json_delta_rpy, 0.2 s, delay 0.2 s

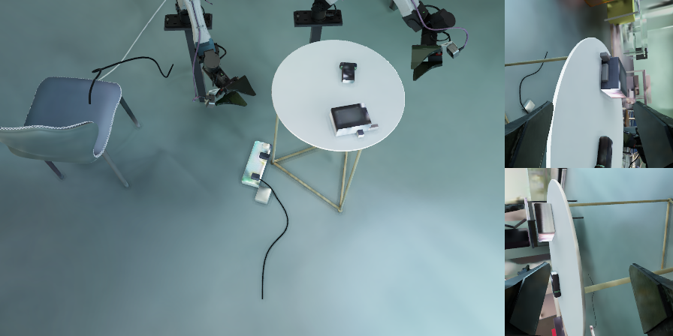R 483 -28 696, 71 62 -35, -13 -37 -92, 87. L 413 604 743, 96 -19 -21, 13 -36 92, 87. Camera 1505 10 2195, -44 -1 -90, 2 100 -2

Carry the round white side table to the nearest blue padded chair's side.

{"right": {"position": {"x": 1.4, "y": 10.8, "z": -8.3}, "rotation": {"roll": 3.6, "pitch": -0.5, "yaw": -0.2}}, "left": {"position": {"x": -4.8, "y": 0.4, "z": -14.9}, "rotation": {"roll": -4.5, "pitch": -0.7, "yaw": 1.2}}}
